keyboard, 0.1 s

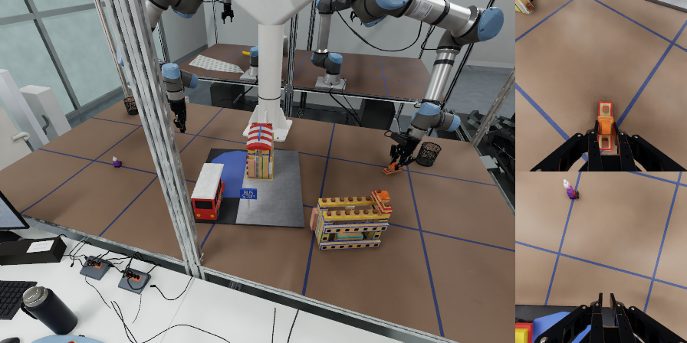R -388 687 1208, 0 100 1, 7 -1 100, 20. L 685 809 1054, -24 97 -9, -33 1 94, 31. Camera 842, 0 62 78, 100 0 0

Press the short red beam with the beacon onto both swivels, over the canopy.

L> a2 r8 x30
